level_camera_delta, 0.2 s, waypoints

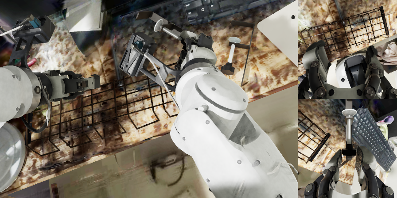R -149 693 394, -23 57 79, 58 -57 58, 27. L -365 671 340, 16 88 45, 99 -12 -10, 74. Camera 853, -29 88 38, 95 31 0

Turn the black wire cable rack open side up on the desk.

R542513527483520522473 L506539471528493503501
